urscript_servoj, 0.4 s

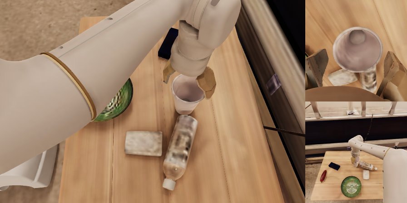R joints -1 50 51 65 -39 74 -16, 660 -37 132, 0 0 -100, 86 -52 0, 137. Camera 535 -360 685, 4 45 -89, 100 -8 0
servoj([-0.0178, 0.8678, 0.8859, 1.1426, -0.6796, 1.2925, -0.2871])
rq_move(88)

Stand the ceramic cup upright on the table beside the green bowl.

servoj([-0.0201, 0.8843, 0.8842, 1.1523, -0.6917, 1.2737, -0.2809])
rq_move(137)
